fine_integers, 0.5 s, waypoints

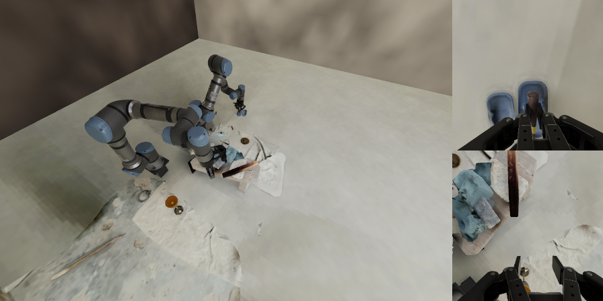R 588 -283 510, 6 7 -100, 77 -64 0, 53. L 241 776 49, 0 -1 -100, -97 -24 0, 14. Camera 865 -590 1245, -31 52 -80, 86 51 0
58785,-28342,50959,-28119,-13117,-1235,5344,24070,77642,4861,24667,-19352,52,1425

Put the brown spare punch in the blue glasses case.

58787,-28348,50951,-28122,-13118,-1236,5303,24080,77717,4027,24656,-19390,47,5
